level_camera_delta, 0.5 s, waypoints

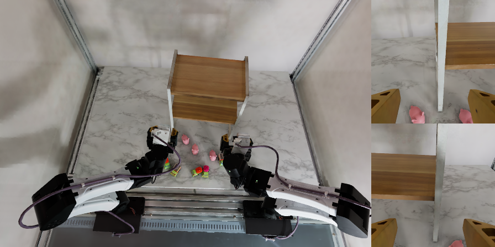R 212 778 365, 9 21 97, 100 -3 -9, 61. L -71 778 398, 13 20 97, 99 2 -14, 60. Camera 978, 2 88 48, 100 -2 0

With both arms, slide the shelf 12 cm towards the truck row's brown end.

R503494517503500502499 L513479520504500495499
